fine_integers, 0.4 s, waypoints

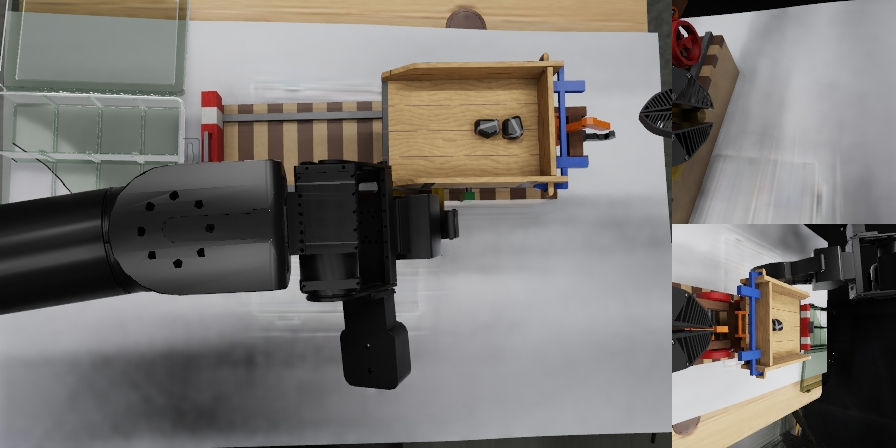R 429 -348 193, -1 86 -50, 100 1 -1, 0. L 334 -165 94, 8 -55 -83, 0 83 -56, 11. Camera 295 -1 699, 7 -10 -99, -1 -100 9
42857,-34790,19258,-15821,-15865,-9012,0,33421,-16530,9424,-360,29336,-8906,1140

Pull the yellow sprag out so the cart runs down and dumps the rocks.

42939,-34710,19416,-15804,-15872,-9068,0,25635,-16546,9426,-311,29375,-8931,0
